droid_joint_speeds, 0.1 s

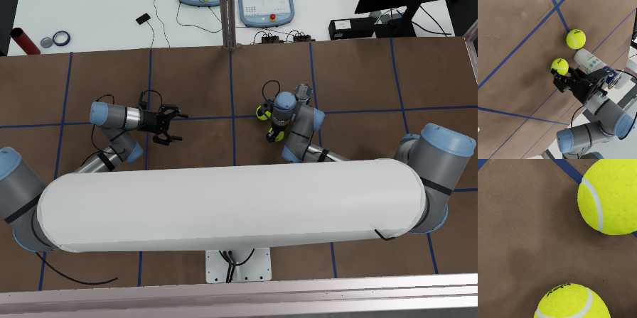R joints 37 -59 88 -81 116 18, 486 -204 38, 0 0 -100, 70 -72 0, 67. L joints -48 -108 -100 -178 -135 -153, 407 167 334, -1 -88 -47, 70 -34 62, 87. Camera -172 -24 1587, 34 0 -94, -5 -100 -2

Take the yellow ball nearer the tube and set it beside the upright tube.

[0.02, 0.00, 0.07, -0.07, 0.01, -0.02, 0.01, 0.00, 0.00, 0.00, 0.01, 0.00, 0.00, 0.00]
